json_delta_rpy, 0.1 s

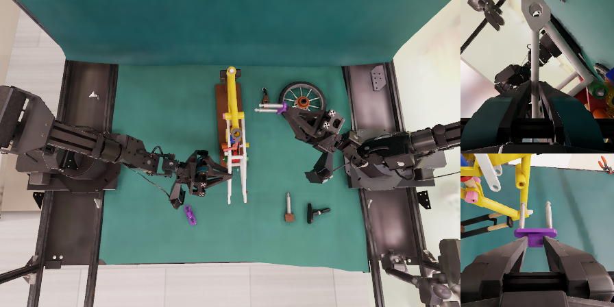R 72 -126 267, 48 87 15, -13 -9 99, 19. L -64 19 149, -12 -98 -18, 70 4 -71, 7. Camera -150 25 793, 22 -2 -97, 0 -100 2

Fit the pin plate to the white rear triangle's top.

{"right": {"position": {"x": -0.1, "y": 0.6, "z": -3.6}, "rotation": {"roll": -0.8, "pitch": -0.1, "yaw": 0.4}, "grip": 0.00}, "left": {"grip": 0.00}}
